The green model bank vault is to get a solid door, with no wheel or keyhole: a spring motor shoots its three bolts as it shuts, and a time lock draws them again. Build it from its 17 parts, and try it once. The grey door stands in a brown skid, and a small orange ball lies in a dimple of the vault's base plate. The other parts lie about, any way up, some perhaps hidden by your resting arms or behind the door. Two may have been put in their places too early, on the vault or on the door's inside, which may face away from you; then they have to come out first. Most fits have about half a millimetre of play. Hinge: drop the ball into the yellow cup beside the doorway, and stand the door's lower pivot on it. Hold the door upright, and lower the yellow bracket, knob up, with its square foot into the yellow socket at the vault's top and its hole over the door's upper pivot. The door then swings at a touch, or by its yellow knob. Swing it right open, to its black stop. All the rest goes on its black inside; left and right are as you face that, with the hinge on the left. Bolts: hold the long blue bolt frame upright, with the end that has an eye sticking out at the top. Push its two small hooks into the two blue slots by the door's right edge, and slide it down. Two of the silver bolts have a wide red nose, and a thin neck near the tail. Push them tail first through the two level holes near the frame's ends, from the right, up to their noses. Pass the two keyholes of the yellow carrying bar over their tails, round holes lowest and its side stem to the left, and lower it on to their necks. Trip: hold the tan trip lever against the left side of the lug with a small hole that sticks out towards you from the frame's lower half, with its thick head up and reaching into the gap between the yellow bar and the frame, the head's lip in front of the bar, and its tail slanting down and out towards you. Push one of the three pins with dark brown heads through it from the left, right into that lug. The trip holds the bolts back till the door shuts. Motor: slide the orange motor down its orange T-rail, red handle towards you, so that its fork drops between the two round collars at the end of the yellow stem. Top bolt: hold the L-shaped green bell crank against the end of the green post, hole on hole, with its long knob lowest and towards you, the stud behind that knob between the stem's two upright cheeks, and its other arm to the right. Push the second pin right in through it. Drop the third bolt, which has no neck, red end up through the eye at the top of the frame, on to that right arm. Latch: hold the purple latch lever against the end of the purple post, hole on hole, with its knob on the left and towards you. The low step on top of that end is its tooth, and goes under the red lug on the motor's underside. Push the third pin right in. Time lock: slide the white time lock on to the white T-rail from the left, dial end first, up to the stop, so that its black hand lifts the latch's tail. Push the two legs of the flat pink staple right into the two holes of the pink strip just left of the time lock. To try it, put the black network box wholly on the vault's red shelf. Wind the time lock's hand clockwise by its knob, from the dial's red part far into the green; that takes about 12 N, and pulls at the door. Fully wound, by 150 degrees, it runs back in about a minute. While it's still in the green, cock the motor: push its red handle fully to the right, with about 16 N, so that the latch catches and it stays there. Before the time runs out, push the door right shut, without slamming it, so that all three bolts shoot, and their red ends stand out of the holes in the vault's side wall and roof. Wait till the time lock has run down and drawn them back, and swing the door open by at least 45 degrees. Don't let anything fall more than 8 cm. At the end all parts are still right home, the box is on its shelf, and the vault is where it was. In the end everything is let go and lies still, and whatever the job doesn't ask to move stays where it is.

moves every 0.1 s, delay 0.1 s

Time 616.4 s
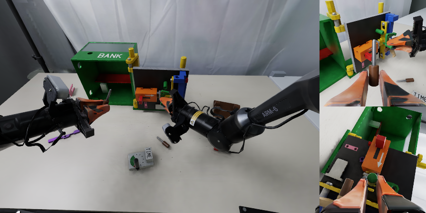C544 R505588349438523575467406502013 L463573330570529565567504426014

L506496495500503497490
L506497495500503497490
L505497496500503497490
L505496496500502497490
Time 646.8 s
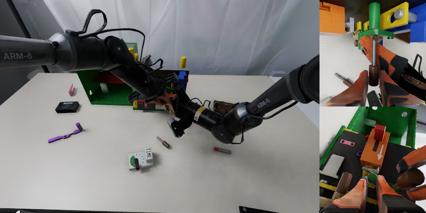C544 R507587354433517572473404498013 L506580341554581524584446495014

L501501495
L501500496
L501500496
L501500496
L501500496
L501500496
L501500496
L501500497
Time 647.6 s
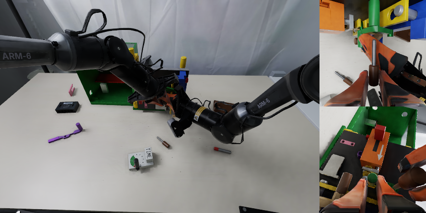C544 R507588354433518572473404498013 L507580340554581523584446495014

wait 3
L498499502
L496497505
L497497506
L498496508
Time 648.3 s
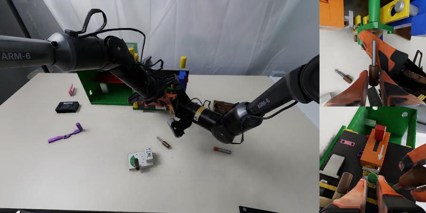C544 R507588354433518572473404498013 L507580339554581522584446495014

L499497509
L499499509
L499501508
L499502508
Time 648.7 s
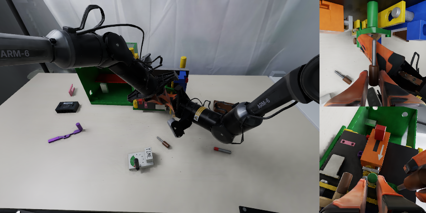C544 R507588354433518572473404498013 L506578341554581523584445495014

L499502508
L499502508
L499501509
L499501510
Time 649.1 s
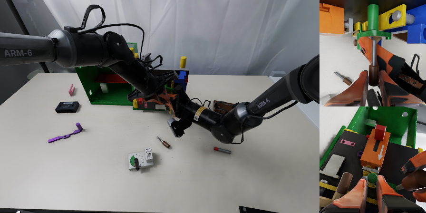C544 R507588354433518572473404498013 L506578342554581523584445496014

L499500510
L499500510
L499500511502500500490
L499500512
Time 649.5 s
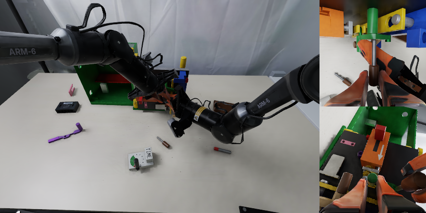C544 R507588354433518572473404498013 L507578343554581521584445496014

L499500513503499500490
L498500513503499500490
L498499513503498500490
L498499512504498500490
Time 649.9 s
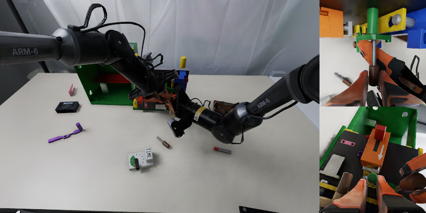C544 R507588354433518572473404499013 L507579343554581521584445496014

L498498512504499500490
L498498512504499500490
L498498511504499500490
L498498511504498500490
L498498512504498500490
L498498512503499500490
L498498511504499500490
L498498511504499500490
L498498511504499500490
L498498511503499500490
L498498511504499500490
L499499508504499499490
L499500506505499499490
L498500507505498499490
L496499508504498500490
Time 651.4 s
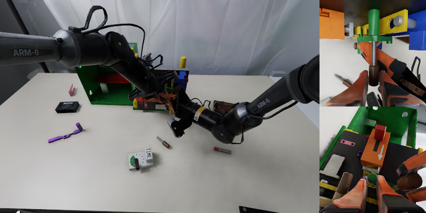C544 R507588354433518572473404499013 L507579343554581523583445495014

L496497510504498500490
L497496512504498499490
L496497512504498500490
L496499512503498500490
L496497513504498499490
L497495515505498499490
L497496515504498499490
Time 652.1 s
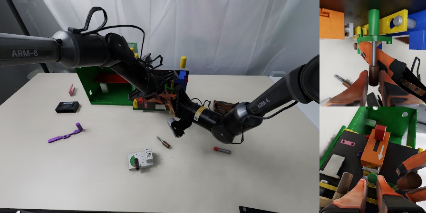C544 R507588354433518572473404499013 L507579343555581523583445495014

L497497514504498500490
L498497514504498500490
L498497514504498500490
L498497513504499500490
L498497513504499500490
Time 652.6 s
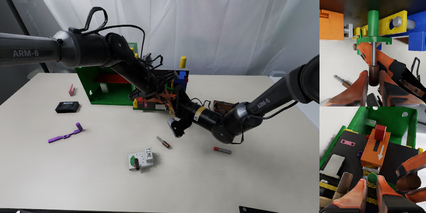C544 R507588354433518572473404499013 L507579344555580523583445495014

L498497512503499500490
L498497512503499500490
L498497511503499500490
L497497510503499500490
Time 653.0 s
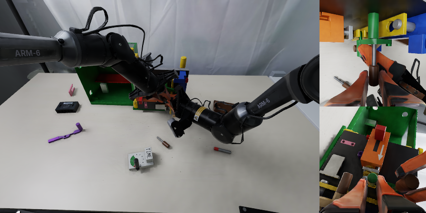C544 R507588354433518572473404499013 L507579345555580523583445495014

L497497510503499500490
L497497510503499500490
L497497510503499500490
L497497510503499500490
L497497510503499500490
L498497509503499500490
L498498508503499500490
L498498507
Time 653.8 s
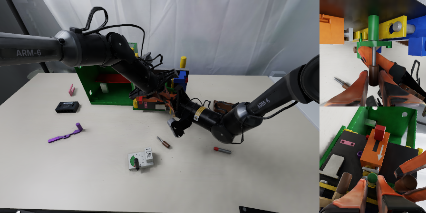C544 R506587354433517572473404498013 L507579345555580524583445495014

L498498507
L498498507
L498498507
L498498506
L499497506
L499498505
L499497505
L499497505
L499497505
L499497505
L499497505
L499498505
L499498505
L499498504
L499498504
L499497504
L499497504
L499497504
L499497504
L499497504
L499497504
L500498504
L499498504
L501498503
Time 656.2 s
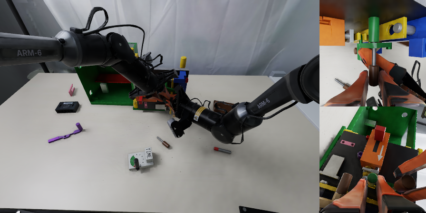C544 R506588354433518572473404498013 L507579346554580525583445495014

L502499501
L501499502
L500499503
L500498503
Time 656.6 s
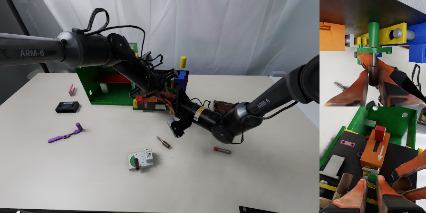C544 R506588354433518572473404498013 L507580348554580526583445495014

L500498502
L500498501
L500498500
L501498499
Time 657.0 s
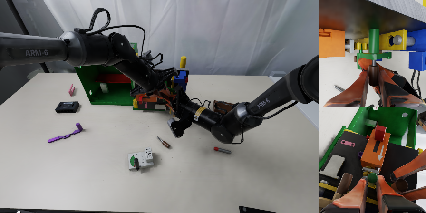C544 R506588354433518572473404498013 L507580350554579527583445495014

L501498499
L501498498
L501498497
L501499496
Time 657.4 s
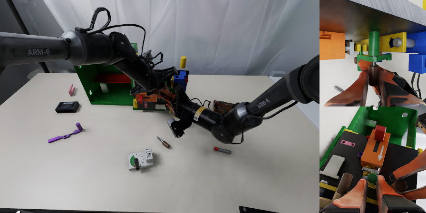C544 R506588354433518572473404498013 L507580350554580527583445495014

L501499496
L501499496
L501499496
L501499496
L501499496
L500499496
L500499497
L500499497
L500499497
L500499497
L500499497
L500499497
L500499497
L501499497
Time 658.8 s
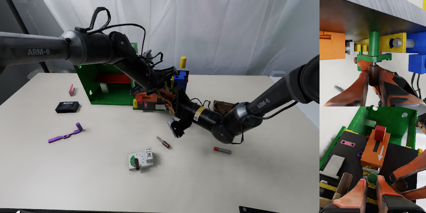C544 R506588354433518572473404498013 L507579350554580526583445495014

L501500498
L501500498
L500500498
L500500500
L500501502499502500490
L500501503
L501501504
L501501506
L501501508
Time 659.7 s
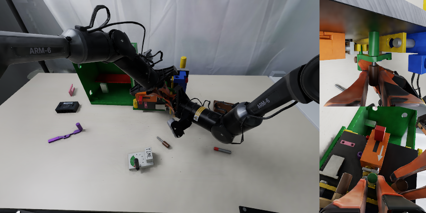C544 R506588354433518572473404498013 L507579350554580524583445494014

L501500510501499499490
L501499512503498499490
L501499513504498498490
L500498514504498498490
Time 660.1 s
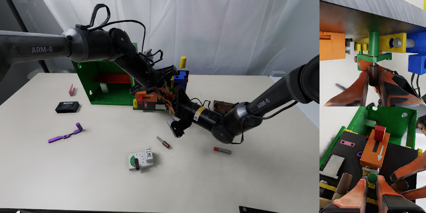C544 R506588354433518572473404498013 L507579350554581523584445495014

L501499511504498499490
L502500508503499499490
L503501507
L503502505502500499490
L503503503501500500490
L503503503
L503502503
L503502503
L503503503
L503503504
L503502503
L503502503
L503502504
L503503503
L503502503
L503502503
L503503503
L503502504
R500500500500500500514 L503502504
R500500500500500500509 L503502503
R500500500500500500506 L503503503
R497500498 L503502504
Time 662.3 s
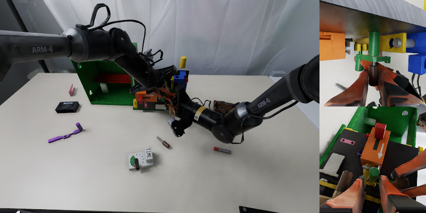C544 R507587355434517573473404499022 L507579350554581523584445495014

R497501497 L503502504
R497501498 L503502504
R497500498 L503503503
R497500497 L503502503
R497500497 L503502503
R497501498 L503502503
R497500498 L503502503
R497500498 L503502503
R497500498 L503502503
R497500498 L503502503
R497500498 L503502503
R497500498 L502502502
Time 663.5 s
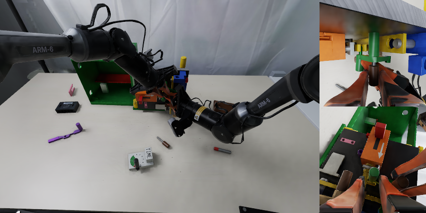C544 R507587355434517573473404499022 L507579352554581524584445495014

R497500498 L502502499
R497500498 L502501497
R498500498 L502501497
L502501497
L501501497
L502501497
L502501497
L502501497
L501501497
R503500496 L502501497
R507499493 L501501497
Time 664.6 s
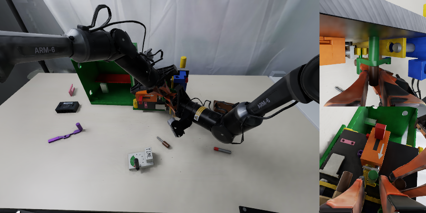C544 R507588355434518573473404499022 L507579352554580524584445495014

R509498490 L501501497
R509495490 L501501497
R512495490 L501501497
R513494490 L501501497
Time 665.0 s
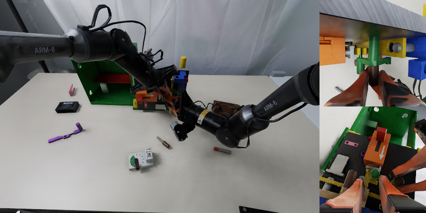C544 R509588350433519572473404500022 L507579352554580524584445495014

R510495494 L501501498
R509495495 L501501498
R508495495 L501501498
R509495494 L501501498
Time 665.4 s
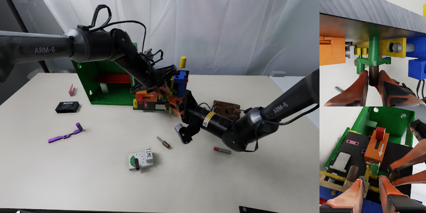C544 R512587348433519572473404500022 L507579352554580524584445495014

R508496495 L501501498
R508496495 L501501498
R508495495 L501501498
R508496496 L501501498
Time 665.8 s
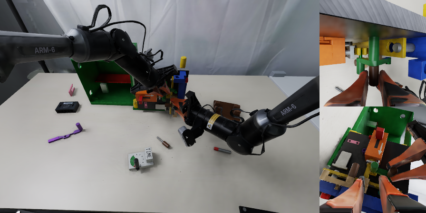C544 R514586345433519572473404500022 L507579352554580524584445495013

R506496498
R504497500
R502497501
R502497501
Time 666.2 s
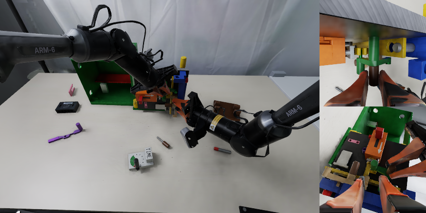C544 R515586344433518572473404500022 L507579352554580524584445494013

R502497501
R502497501
R502497501
R502497501
R502498501
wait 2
L498500503501499499490
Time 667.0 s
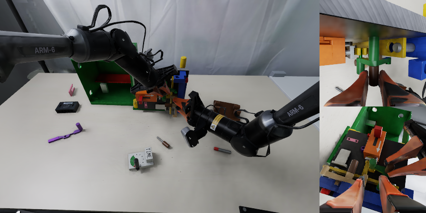C544 R516585345433517572473404499022 L507579352554580524584445494013

L496499506502497499490
L496497509502497499490
L496496512503497499490
L496496513503496499490
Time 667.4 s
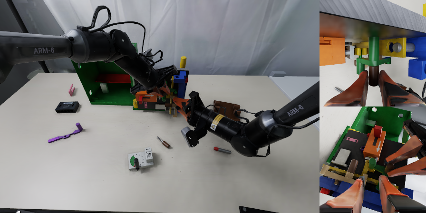C544 R516585345433517573473404498022 L507579352555580525583445494014

L495496514503496499490
L497494513503497499490
L499492512504497498490
L500494511504497499490
L500496510503498499490
L498497510502497499490
L495499511502497500490
L496497512502497499490
L497495513503497499490
L498497510502497499490
L498498507501498500490
L499499504501499500490
L499499503
L499499504
L498499505
L498499505
L498499505
L498499505
L498499504
L499499504
L499499503
L499499503
L499499503
L499499503
L499499503
L500499503
L500499503
L499499503
L499499503
L499500501500500500514
L499500500500500500511
L499500500500500500507
L498504493497501501500
L498504493497501501500
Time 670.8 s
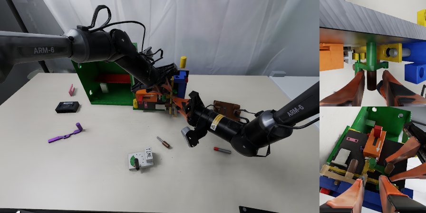C544 R516585345433517573473404498022 L507578354555578528583444493024

L498504493497501501500
L498505492496501501500
L498505492496502502500
L498505492496502501500
L498505492496501501500
L498505492496501501500
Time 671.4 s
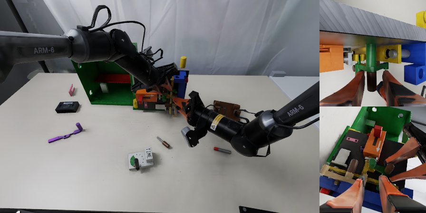C544 R516585345433517573473404498022 L507578354555578529583444493024

L498505492496501501500
L498505492496501501500
L498505492496501501500
L498505492496501501500
L498505492496501501500
L498505492496501501500
L498504493496501501500
L499503494497501501500
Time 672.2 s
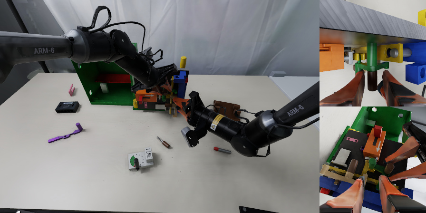C544 R516585345433517573473404498022 L507579353555579528583444493024

L499501496
L499501498
L499501498
L499501498
L499501498
L499501498
L499500498
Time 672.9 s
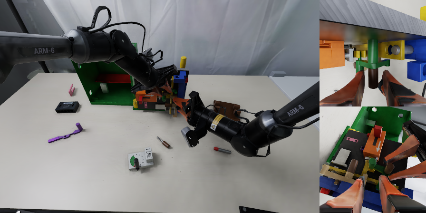C544 R516585345433517573473404498022 L507579353555579526583445493024

hold
hold
hold
hold
R509503499495504497540 L494493499
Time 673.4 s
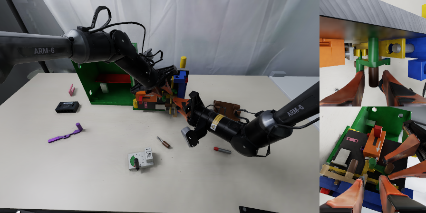C544 R516585345433517573473404498022 L507579352555580526583445493024

R519506498489508494540 L489487498
R522511500484511494540 L479480497502498502540
R523515504483512495540 L470476496503497503540
R520515505484511496532 L469477496504497504540
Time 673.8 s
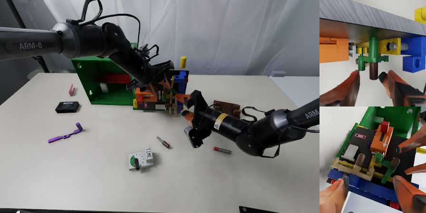C544 R520587344439528574468406510075 L503574351554579527583445494048

R519515506485511497516 L464485502508496506540
R519513507485512497500 L460493508511494508530
R516509507487511498500 L464498511511494508513
R516509507487511499500 L463496516513493508500
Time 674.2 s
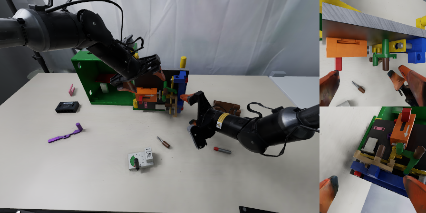C544 R527594344451546574465412531099 L490569351547581536588452494099

R517510506486512499500 L461494519515492508500
R515508506488511499500 L466494517514493507500
R516508504487512499500 L465493517515493507500
R518509503486513499500 L462492518517494508500
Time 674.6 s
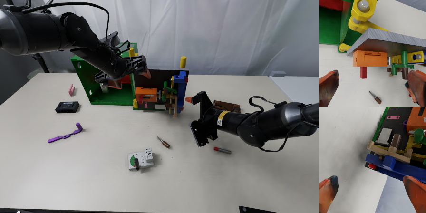C544 R531597345459556572466418546099 L480568355538579548591460494099

R515507503488512500500 L468492516515495507500
R516507501487513500500 L466489516516495508500
R517507499485514500500 L464487515518495508500
R513504499488511500500 L471489512515497506500
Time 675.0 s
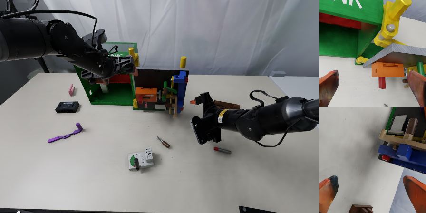C544 R536601344469567567471426561099 L468567358528574562595469494099

R514505497487512500500 L471487512517498507500
R516506495485514500500 L468485511519498509500
R518506492482516500500 L466483510522500511500
R518506489481517500500 L467481508523501511500
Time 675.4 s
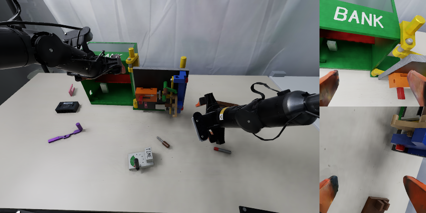C544 R542605342480580557480440577099 L456563361518562576598480493099

R516505486481517500500 L474481503523505510500
R515504484481517500500 L480482500523507510500
R514502482481518499500 L488485495522511510500
R513500481481517499500 L494487491521513510500
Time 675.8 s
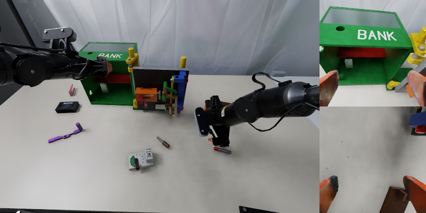C544 R547607338489589544493455589099 L447560361516548586599492487099

R512499479480517499500 L504492485518517508500
R510498477480517499500 L511496480516520506500
R508498474480517499500 L519502474513522504500
R507498472479517499500 L524507469511523503500
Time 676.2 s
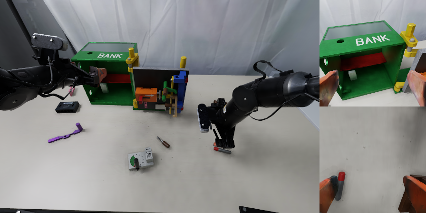C544 R551607330498597523511477597099 L447559355529532590594507467099

R505500472479516498500 L527511466507523501500
R503501472480515498500 L528514465505523500500
R501501478484511499500 L523510473503518499500
R499500486490506500500 L522511473501517498500
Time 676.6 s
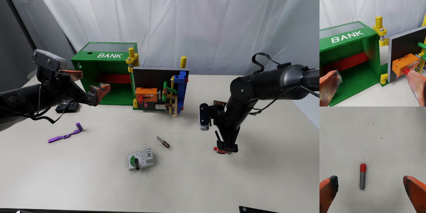C544 R553607322503600504526495596099 L454564344548528583584511447099

R498499493495503500500 L520511473500516497500
R498499497497502500500 L520512472499516497500
R498499499 L516508480499512497500
R498498499 L513508483498510497500
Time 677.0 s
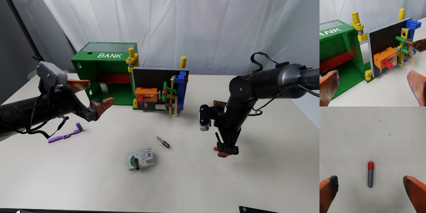C544 R553607321503600501528498596099 L459567336560527575576510435099

R498498498 L511508485497509496500
R499499498 L511509485497508496500
R499499498 L510508487497508496500
R498499498 L508507489497507497500
